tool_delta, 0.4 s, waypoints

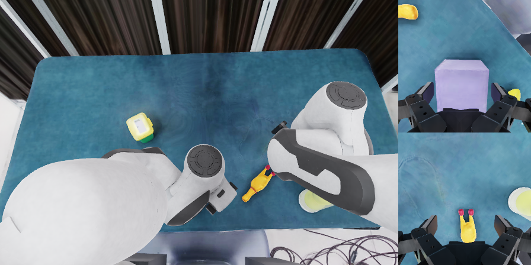R 258 725 240, 0 100 0, 64 0 -77, 85. L 3 802 145, -1 100 1, -71 0 -70, 85. Camera 860, -1 92 39, 100 1 0

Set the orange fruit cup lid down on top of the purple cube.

R500500500500500500501 L498498473500501499501
